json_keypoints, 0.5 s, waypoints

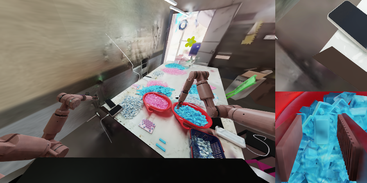R 559 -383 138, -1 0 -100, 88 -47 0, 30. L 628 446 180, 73 2 -69, 2 -100 0, 81. Base. Camera 57 2 704, 80 1 -61, 1 -100 0
{"right": {"points": [560.0, -382.6, 258.3, 537.4, -371.0, 138.4, 581.2, -394.5, 138.2]}, "left": {"points": [541.1, 443.5, 262.5, 629.4, 395.2, 179.8, 627.0, 496.3, 180.1]}, "base": [0.0, 0.0, 0.000]}

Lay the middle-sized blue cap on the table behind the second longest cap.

{"right": {"points": [558.0, -392.8, 223.4, 535.9, -381.9, 103.4, 579.9, -405.2, 103.5]}, "left": {"points": [541.1, 443.4, 262.6, 629.4, 395.1, 180.1, 627.1, 496.2, 180.3]}}
